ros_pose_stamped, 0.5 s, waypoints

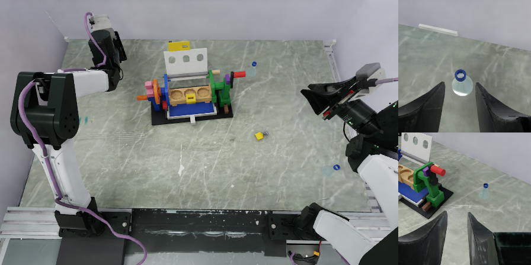R 336 -289 235, 78 63 0, 63 -78 1, 24. L 608 330 94, 92 28 -27, 28 -96 -3, 37. Camera 1 -1 720, 39 1 -92, 1 -100 0
right_pose: {position: {x: 0.3365, y: -0.2893, z: 0.2345}, orientation: {x: -0.666, y: -0.241, z: -0.667, w: 0.234}}
right_gripper: {position: 0.0245}
left_pose: {position: {x: 0.6083, y: 0.3303, z: 0.0940}, orientation: {x: -0.789, y: -0.106, z: -0.597, w: 0.098}}
left_gripper: {position: 0.0373}

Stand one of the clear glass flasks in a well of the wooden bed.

right_pose: {position: {x: 0.3364, y: -0.2894, z: 0.2344}, orientation: {x: -0.666, y: -0.240, z: -0.667, w: 0.234}}
right_gripper: {position: 0.0244}
left_pose: {position: {x: 0.6322, y: 0.3388, z: 0.0682}, orientation: {x: -0.783, y: -0.121, z: -0.602, w: 0.097}}
left_gripper: {position: 0.0362}
